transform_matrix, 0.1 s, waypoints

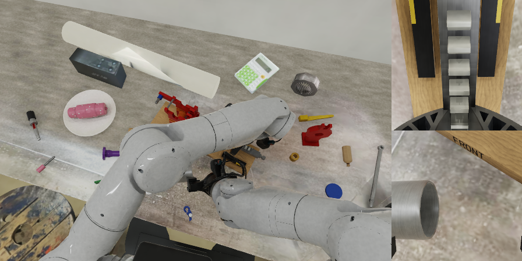R 303 -19 97, 37 34 -86, 37 -91 -20, 89. L 447 -75 111, 6 25 -97, -96 28 1, 20. Camera 105 -29 965, 38 9 -92, 23 -97 0
right matrix: 0.854 0.370 0.367 0.303 0.246 -0.907 0.343 -0.019 0.459 -0.202 -0.865 0.097; gripper: 0.089
left matrix: -0.269 -0.961 0.064 0.447 -0.929 0.276 0.247 -0.075 -0.255 0.007 -0.967 0.111; gripper: 0.020

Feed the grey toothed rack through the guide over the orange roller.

right matrix: 0.702 0.188 0.687 0.357 0.089 -0.980 0.177 0.032 0.706 -0.064 -0.705 0.111
left matrix: -0.265 -0.962 0.067 0.449 -0.929 0.274 0.250 -0.076 -0.258 0.004 -0.966 0.111; gripper: 0.000
